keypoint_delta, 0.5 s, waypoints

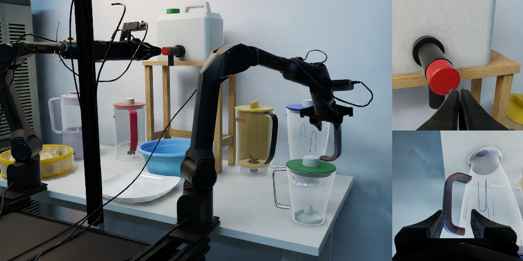R 394 211 1182, 35 68 64, -90 7 42, 40. L -129 -15 1343, 74 0 67, 67 0 -74, 0. Camera 421, 0 18 98, 100 1 0

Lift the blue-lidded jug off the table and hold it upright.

R519510500510491499504490508 L500500500500500500500500500
